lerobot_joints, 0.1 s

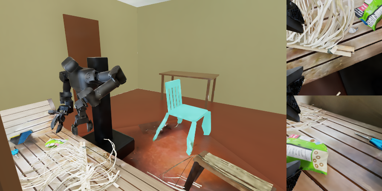R joints 3 -35 63 -126 -90 -34 -42, 319 4 109, 69 38 -62, -47 -41 -78, 78. L joints -30 105 -51 -122 12 -4 -62, 267 380 203, -9 -24 -97, -94 35 0, 69. Camera 802 1329 790, -77 -57 -28, -59 81 0
{"right_j1.pos": 3.0, "right_j2.pos": -35.3, "right_j3.pos": 63.0, "right_j4.pos": -126.3, "right_j5.pos": -90.1, "right_j6.pos": -34.2, "right_j7.pos": -42.4, "right_grip.pos": 94, "left_j1.pos": -29.8, "left_j2.pos": 104.8, "left_j3.pos": -51.3, "left_j4.pos": -122.3, "left_j5.pos": 12.1, "left_j6.pos": -4.1, "left_j7.pos": -62.1, "left_grip.pos": 84}

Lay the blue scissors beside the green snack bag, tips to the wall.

{"right_j1.pos": -5.0, "right_j2.pos": -41.7, "right_j3.pos": 60.5, "right_j4.pos": -129.1, "right_j5.pos": -96.0, "right_j6.pos": -24.6, "right_j7.pos": -44.5, "right_grip.pos": 95, "left_j1.pos": -29.8, "left_j2.pos": 104.8, "left_j3.pos": -51.3, "left_j4.pos": -122.3, "left_j5.pos": 12.1, "left_j6.pos": -4.1, "left_j7.pos": -62.1, "left_grip.pos": 85}
